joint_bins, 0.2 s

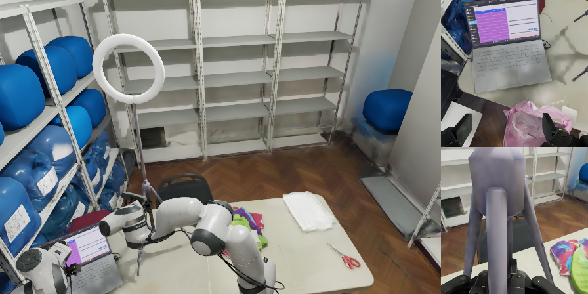R joints 46 20 -1 -97 -69 105 115, 633 -12 396, 70 -59 -41, -66 -75 -4, 20. L joints 9 -64 4 -164 -1 127 11, 343 383 395, 46 1 -89, 1 -100 -1, 89. Camera -523 52 1411, 78 -33 -52, -40 -92 -2

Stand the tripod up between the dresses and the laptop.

128 130 128 128 128 128 130 1 128 128 128 128 128 128 128 255
